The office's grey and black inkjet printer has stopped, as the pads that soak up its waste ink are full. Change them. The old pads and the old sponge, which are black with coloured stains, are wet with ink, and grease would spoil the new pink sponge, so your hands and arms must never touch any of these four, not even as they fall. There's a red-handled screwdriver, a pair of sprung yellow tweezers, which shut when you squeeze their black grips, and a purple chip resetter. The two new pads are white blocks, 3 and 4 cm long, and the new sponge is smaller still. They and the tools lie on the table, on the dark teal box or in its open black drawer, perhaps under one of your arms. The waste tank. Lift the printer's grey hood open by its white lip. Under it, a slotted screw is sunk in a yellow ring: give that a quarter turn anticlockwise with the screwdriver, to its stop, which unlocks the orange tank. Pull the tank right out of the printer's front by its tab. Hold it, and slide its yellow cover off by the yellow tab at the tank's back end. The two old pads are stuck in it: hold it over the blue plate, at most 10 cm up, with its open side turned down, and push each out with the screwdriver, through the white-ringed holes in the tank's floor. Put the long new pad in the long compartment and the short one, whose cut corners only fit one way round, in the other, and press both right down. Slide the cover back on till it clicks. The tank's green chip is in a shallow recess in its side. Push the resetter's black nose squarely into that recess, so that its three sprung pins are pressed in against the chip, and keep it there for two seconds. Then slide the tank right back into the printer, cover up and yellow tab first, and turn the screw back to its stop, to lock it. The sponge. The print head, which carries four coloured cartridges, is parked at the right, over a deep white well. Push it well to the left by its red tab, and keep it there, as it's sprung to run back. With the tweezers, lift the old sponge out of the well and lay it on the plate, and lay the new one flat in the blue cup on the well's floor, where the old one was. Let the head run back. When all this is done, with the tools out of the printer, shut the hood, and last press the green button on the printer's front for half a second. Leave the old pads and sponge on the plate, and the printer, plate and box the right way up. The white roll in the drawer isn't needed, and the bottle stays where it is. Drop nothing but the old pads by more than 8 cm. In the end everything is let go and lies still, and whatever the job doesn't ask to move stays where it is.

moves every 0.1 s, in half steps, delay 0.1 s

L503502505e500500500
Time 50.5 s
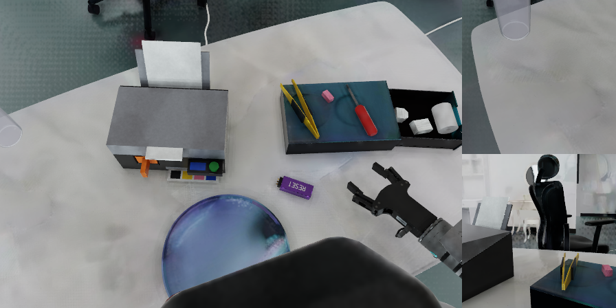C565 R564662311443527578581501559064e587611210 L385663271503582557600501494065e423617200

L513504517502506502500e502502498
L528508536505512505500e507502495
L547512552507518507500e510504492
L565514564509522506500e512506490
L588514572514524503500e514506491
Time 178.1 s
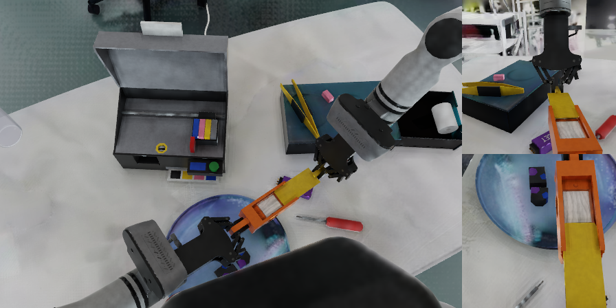C565 R541662312467592480442497581009e605573293 L505656286574541554558504418010e405601212

R484498489
R482498488
R482498488
R484498489
R484498489
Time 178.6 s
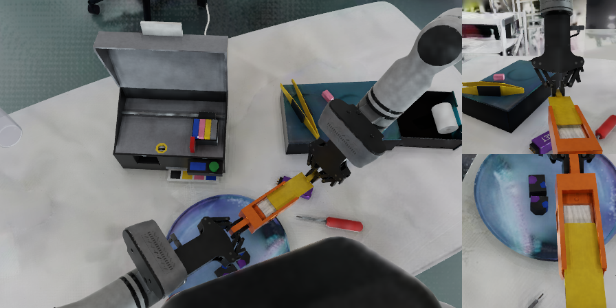C565 R538661309467592480442497581009e605573294 L505656286573541554558504418010e405601212

R482498488
R482498488
R482498488
R487498491
R487498491
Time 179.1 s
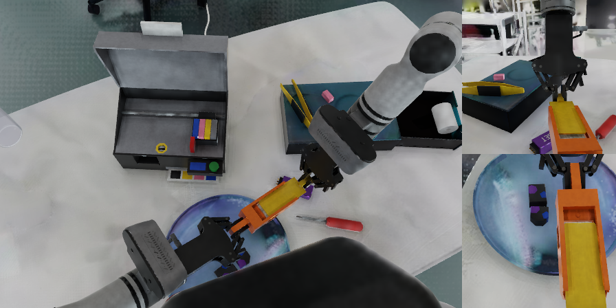C565 R534661307467592480442497581009e604573295 L505656286573541554558504418010e405601212

R487498491
R485498491
R485498491
R485498491
R486498489
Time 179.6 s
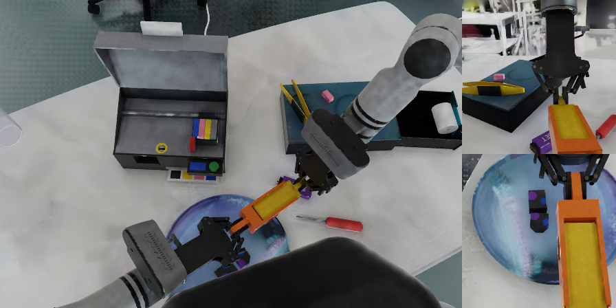C565 R531660305468593480442497581009e603573295 L505656286573541554558504419010e405601212

R491498494
R493498495
R493498495
R493498495
R493498495
R493498495
R493498495
R493498495
R493498495500500500535
R493498495500500500535
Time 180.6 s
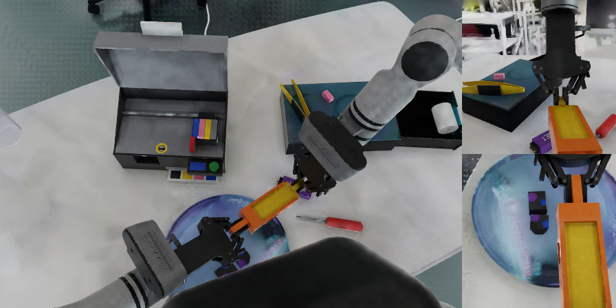C565 R530660304468593481442497582012e602573296 L505656286573541554558504419010e405601212

R498500500500498502527
R500500502500500500509
hold
hold
hold
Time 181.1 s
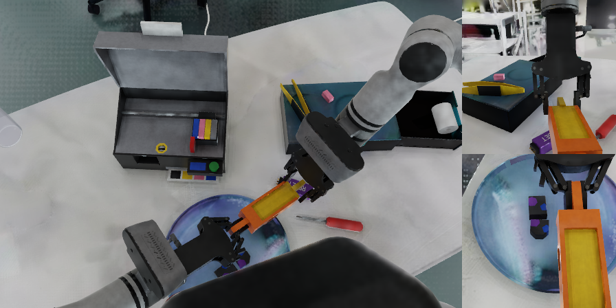C565 R529660304468593480442497581043e602573296 L505656286573541554558504419010e405601212

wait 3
R504490501
R507478503
R507470505
R507470505
R507476505
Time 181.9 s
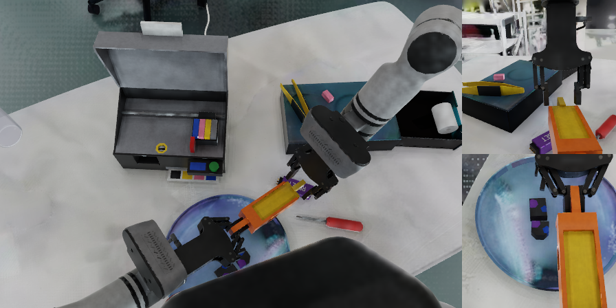C565 R531656304468593480442497581043e603571296 L505656286573541554558504418010e405601212

R507478505
R507474505
R507474505
R505480505
R506484503
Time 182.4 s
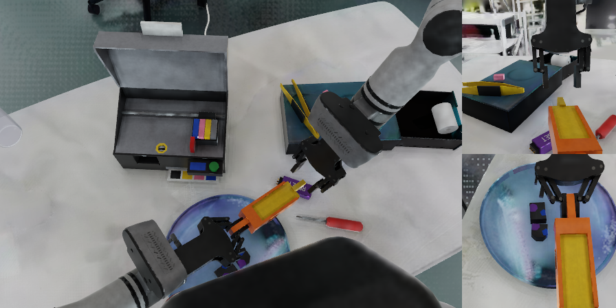C565 R532650305468593480442497581043e604567295 L505656286573541554558504418010e406602212

R507498503501510496500 L495504505500492498491
R509512506502522490500 L488506512501482496491
R511522506500528488500 L484510511497478495491
R513524507500530488500 L484508511497478493491
R513524507503530486500 L486506511497478493491
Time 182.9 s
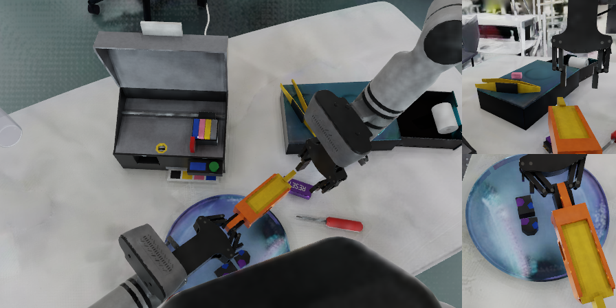C565 R534652306472595485457501590043e604566295 L503657288568539562567502426010e410607203

R513524507503530486500 L484508511497478495491
R505512505502516492500 L491506506496486497491
R506514503502516492500 L493504507497486495491
R509520504500528490500 L488504512497482495491
R506514501501516494500 L491506506496488497491
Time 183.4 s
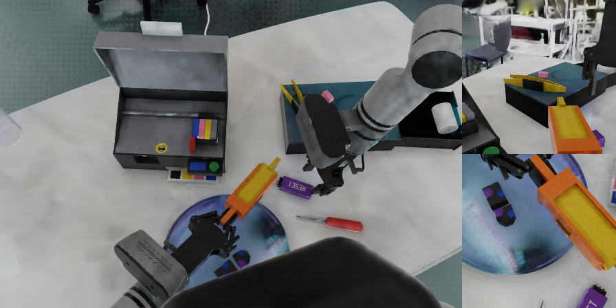C565 R537657307479598492481504598043e603565297 L500658291559538572578498437010e419612193

R504512503501514494500 L493504507498488498491
R507516503500522490500 L490502508498486498491
R508516502500518490500 L491504506497486495491
R506514501502516492500 L495502503498492498491e528508481
R506514501502518492500 L498504500e516504489
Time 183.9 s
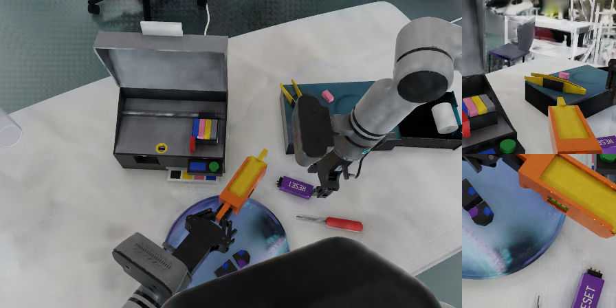C565 R539661308486599496500504600043e600567298 L498658293551537577584496446010e427616186

R506514501501516494500
R506512501501512494500
R506510499499512494500
R504508499499512496500
R506510503501512496500
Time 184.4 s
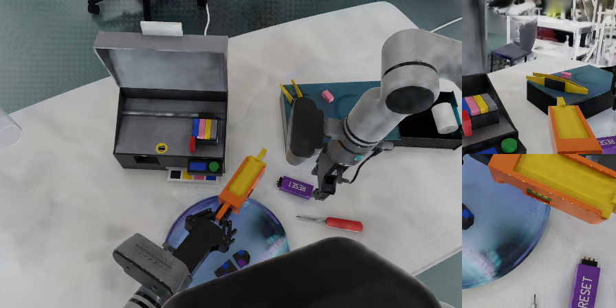C565 R541664307491600497514504599043e598569300 L497658293551537578585495447010e428616185

R506510503501510494500
R504508501501508494500
R504506501501510496500
R504504501500506498500
R504506501500504498500
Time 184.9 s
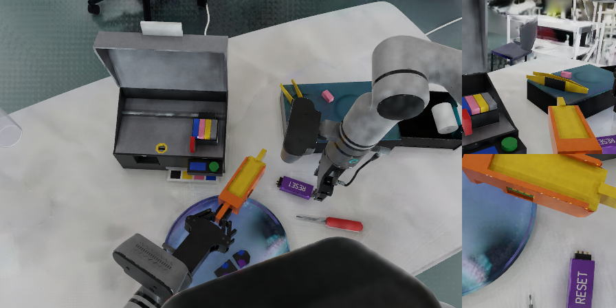C565 R542666308495600499523502597043e596570301 L497658293551538577585495447010e428616185

R504508501501508496500
R504508501501510496500
R504508503501510496500
R506508501501510496500
R506508501501510496500
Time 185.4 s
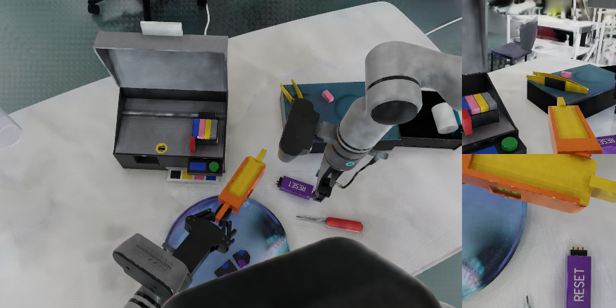C565 R543668308498600500531501595043e595571301 L497658293551538577585495447010e428616185

R506506501499508496500
R502504500
hold
hold
hold
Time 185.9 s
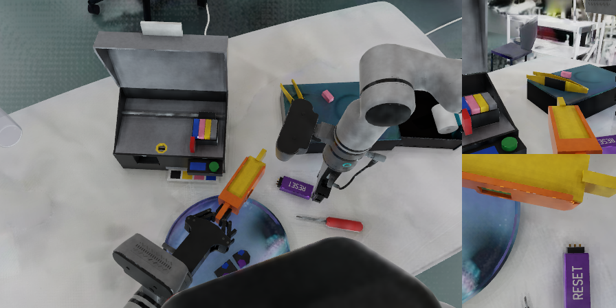C565 R543669308500600499535501594043e593573302 L497658293551538577585495447010e428616185

hold
R491520506
R480538508
R481530504
R481524502
R484526507
R483526503500498500500
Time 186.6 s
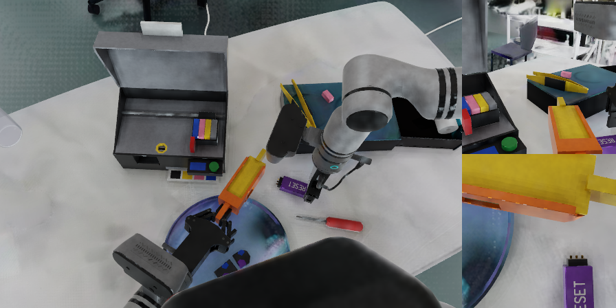C565 R540676310500600499536500593043e590577302 L497658293551538577585495447010e428616185

R489514502
R489510502
R491512504
R491514502
R491512502
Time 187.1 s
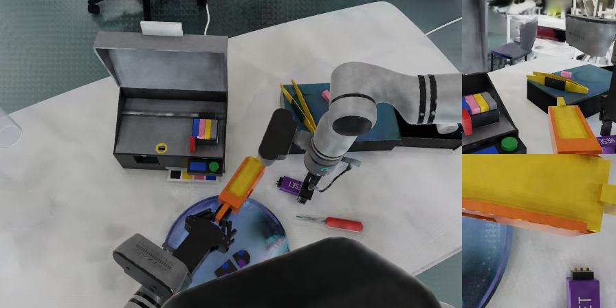C565 R538680310501600499535500594043e587580303 L497658293551538577585495447010e428616185

R491512502
R491512502
R491510502
R496504501
hold
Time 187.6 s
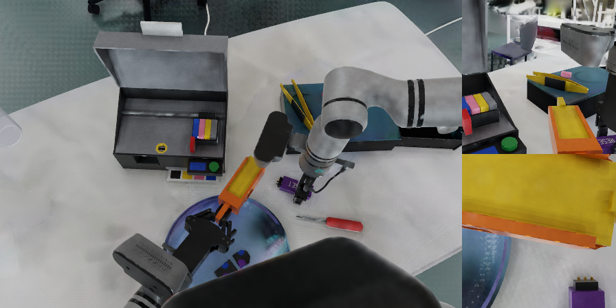C565 R537683311501600499535500594043e585582303 L497658293551538577585495447010e428616185

hold
hold
R498500500500498500472
R500500500500498500472
R500500500500500500482
R500500500500500500488
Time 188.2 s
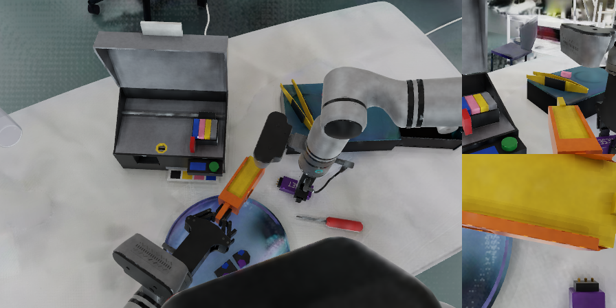C565 R536683311501600499534500594028e585582303 L497658293551538577585495447010e428616185

R500500500500500500488
R498500500500500500488
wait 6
R502470500
R502442500
R494434499
R491440492
R483438482
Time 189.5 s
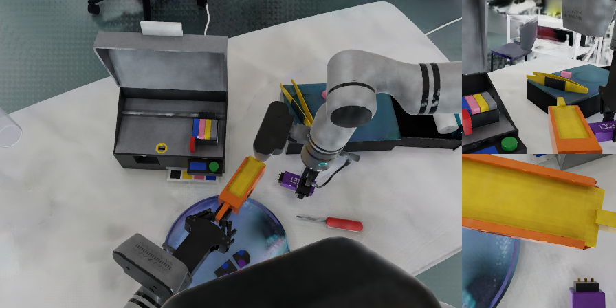C565 R536673310501600499535501594028e585576304 L497658293551538577585495447010e428616185

R478434475
R473430470
R471428470
R483458482
R496488497
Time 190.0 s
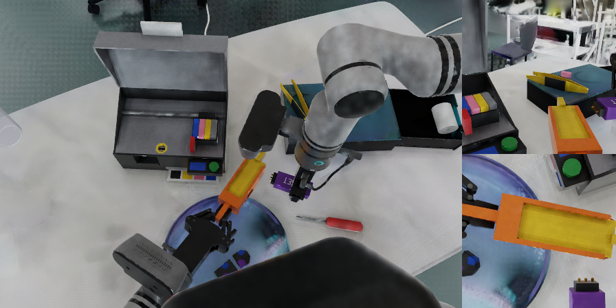C565 R529656303500600499535501594028e581568307 L497658293551538577585495447010e428616185

hold
hold
hold
R490504488496508501490e494506501
R467518461488524500490e469522504
R450526441482534499490e448534506
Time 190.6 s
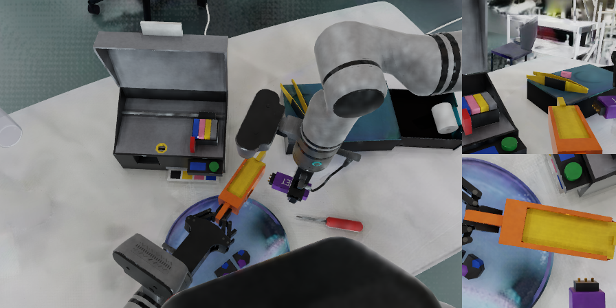C565 R528657301500600497540502591028e580568307 L497658293551538577585495447010e428616185

R458522445484524497490e455530503
R479510471492510498490e477516502
R493502493
hold
hold
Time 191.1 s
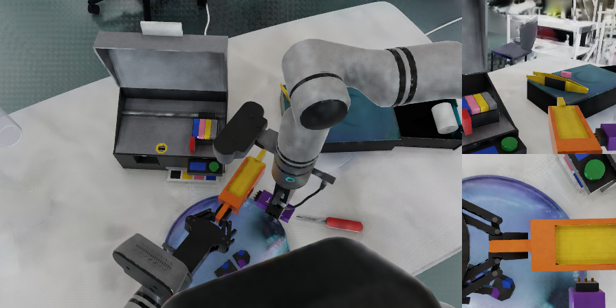C565 R521660293501599489553509584028e573573308 L497658293551538577585495447010e428616185

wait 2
R496500501497498504490
R491502506495498505490
R486502508
R485500505
R485500503
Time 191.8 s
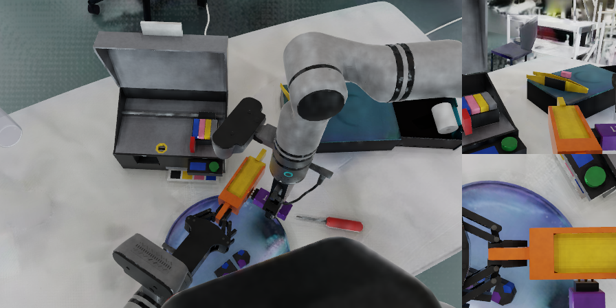C565 R520660294499599487553512584028e573574308 L497658293551538577585495447010e428616185

R489500506
R489500506
R487500506
R491500504
R493500503
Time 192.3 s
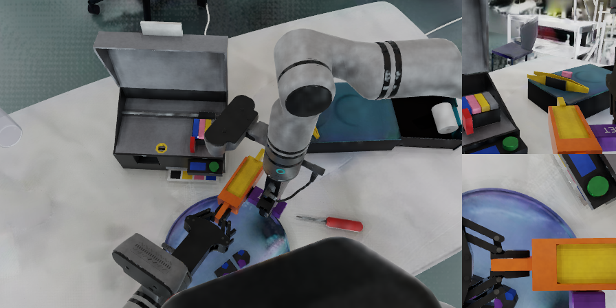C565 R518660295499599486553512584028e570574308 L497659293551538578585495447010e428616185

R493500503
R493500503
R493500503
R493500503
R493500503
R493500503
R495500503
R495500503
R493500503
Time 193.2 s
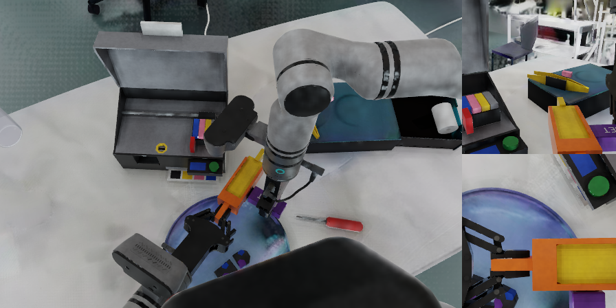C565 R518660295500599486552512584028e570574308 L497659293551538578585495447010e428616185

R493500503
R493500503
R493500503
R493500503
R493500503
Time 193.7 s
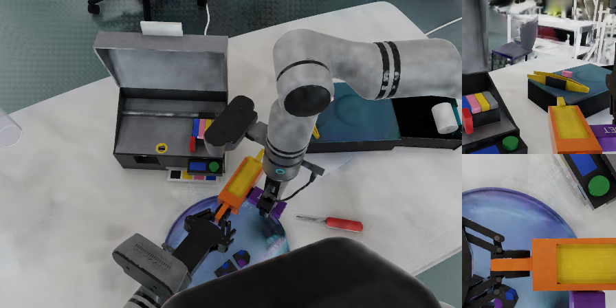C565 R518660295500599486552512584028e570574308 L497659293551538577585495447010e428616185

R493500503
R493498503
R493500503
R493500503
R493500503
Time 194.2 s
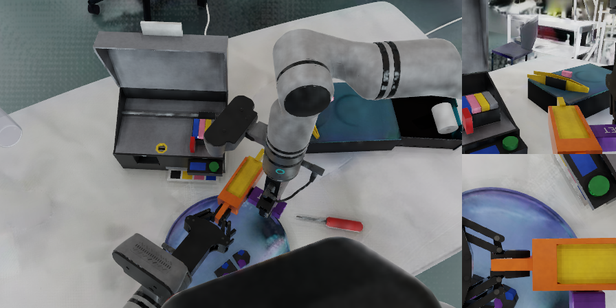C565 R518660295500599486552512584028e570574308 L497659293551538577585495447010e428616185

R493500503
R493500503
R493500503
R493500503
R493500503
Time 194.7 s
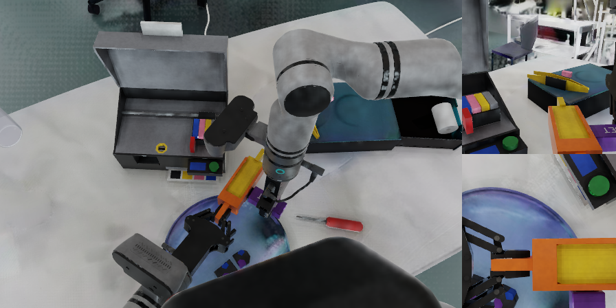C565 R518660295500599486552512584028e570574308 L497659293551538577585495447010e428616185

R493500503
R493500503
R493500503
R493500503
R505498497
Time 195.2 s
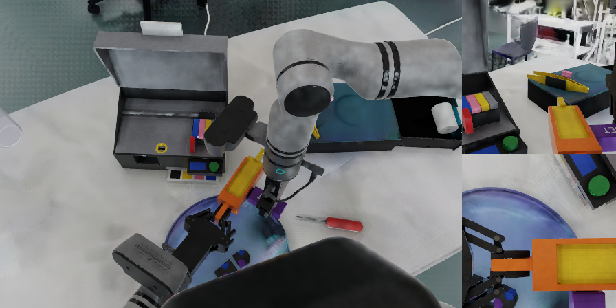C565 R518660295500599486552512584028e571574308 L497659293551538577585495447010e428616185

R514498491
R523498488
R520498490
R522500490 L497500504
R522500490
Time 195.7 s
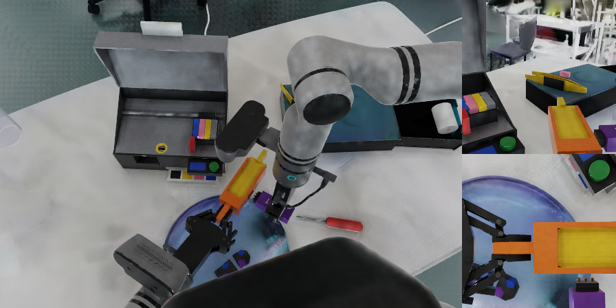C565 R521660293499599487552512584028e574574308 L498659293551538577585494447010e428616185

R515502497500498500490 L489496494502498500491
R507504503 L480494486504494499491
R503504507502498500490 L475494481504494499491
R503506507 L473496481504494501491
R503506505 L473494482504494501491
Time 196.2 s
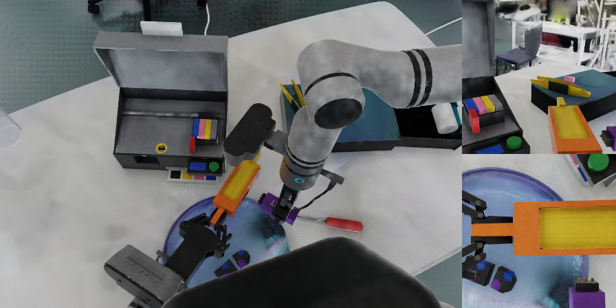C565 R523661292498599487551512585028e577574307 L494657291549535580586495449010e428614181

R503506505500498500490 L475496481504492499491
R503506505 L475494481504492499491
R504504503500498500490 L482500486
R503506507502496498490 L480504490502496500491
R504510511502494498490 L473502491504492501491
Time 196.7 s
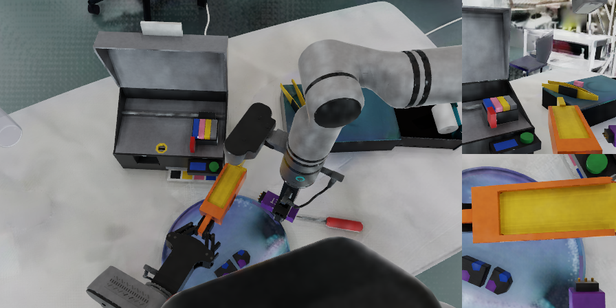C565 R524662294498599488549511586028e577574307 L489655287545531584589496454010e429610174

R504510513502494500490 L468508488502490502491
R506512513502496500490 L470506488502490500491
R506512513502494500490 L467506490502490500491
R506512513502494498490 L467506490502492502491
R506512513502496498490 L467506490504492503491e496488489
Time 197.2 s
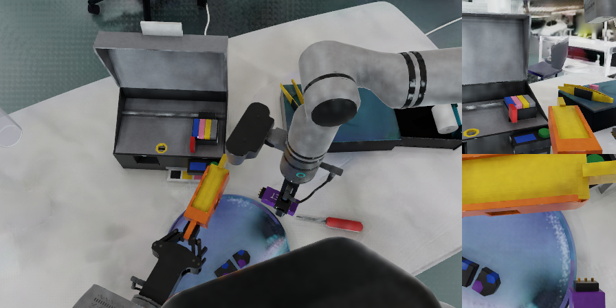C565 R525664297499600490544509589028e578575307 L483655285538528588592496461010e430608170

R504508509 L475506491502494502491
R502510511502494500490 L477510491498492498491
R503514517502492500490 L473508493502492500491
R502516519504492501490 L469510492502490502491
R503516517504492501490 L467508492502490502491
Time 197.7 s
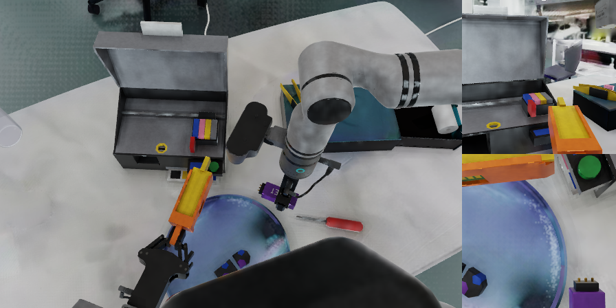C565 R525667301499600492538507592028e577576307 L476656283532527591595498467010e431606167

R503516517502492500490 L469510492500490500491
R505516517502492498490 L469510492500490500491
R505518517504492499490 L469510492502490500491
R502512513502494500490 L477506493502494500491
R502512509500496500490 L476508497500494500491
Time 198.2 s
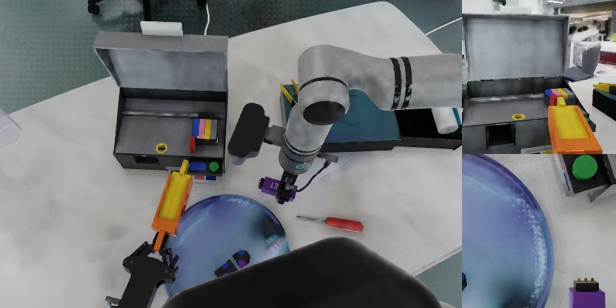C565 R525671306499600496531504595028e577577307 L469658281524525594597498475010e433605165

R503514507502496500490 L472512497500492502491
R503516507502496500490 L470516496500490502491
R500516508502494500490 L470514496500490500491
R500518508502494500490 L470512498500490500491
R503516507 L472512499500490502491
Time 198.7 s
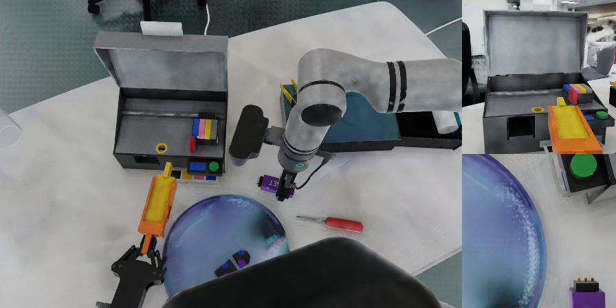C565 R525675309499600497526503596028e577579306 L463660280518525595598499482010e435605164

R503514507500496498490 L474512497500492502491
R503512507 L478510498500494500491
R500510502 L483512503500494500491
R502510500 L488514508500494502491
R502512498 L490514508
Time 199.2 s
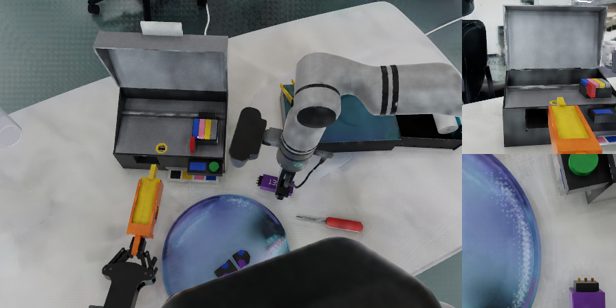C565 R525678310499600498524502597028e576580306 L458663281511525596599500488010e437606164

R502510498 L490514508498496500491e498508508
R500508498500498500490 L490514508
R502508500 L495512507498498500491
R502508498 L495510505
R502508498 L493510505498498502491
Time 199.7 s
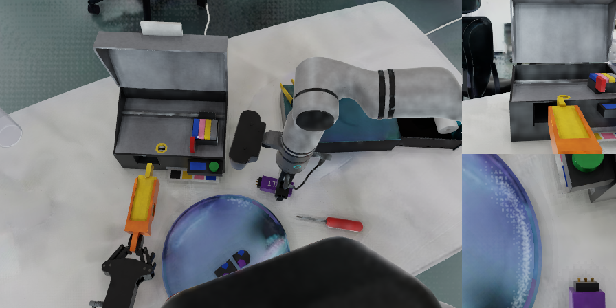C565 R525680311499600498523502597028e576582306 L456666282509526596600499491010e438608166

R502506498 L493510505
R502506500 L495510503498498502491
R502506498 L495510503
R502506498 L493510503500496500491
R502506498 L493510503
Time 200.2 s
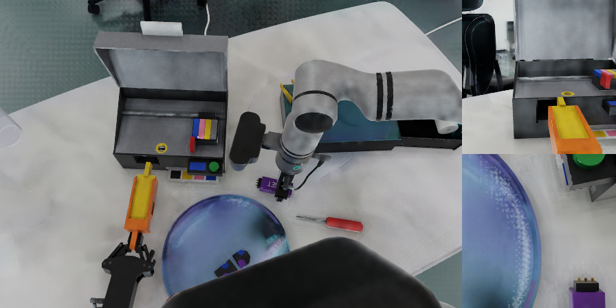C565 R525681311499600498523502597028e576582305 L455668284507527596600500492010e439609167

R502506498 L493508505
R502506498 L493508505498498502491
R502506500 L493506505
R502506500 L495508505
R502506498 L493510505
